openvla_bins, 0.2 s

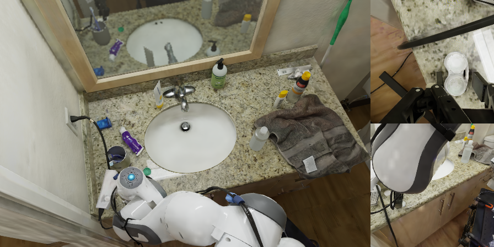R -219 302 1138, -19 42 89, 13 -88 45, 44. Camera 1172, 0 -45 -89

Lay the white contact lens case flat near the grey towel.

128 129 128 128 128 128 129
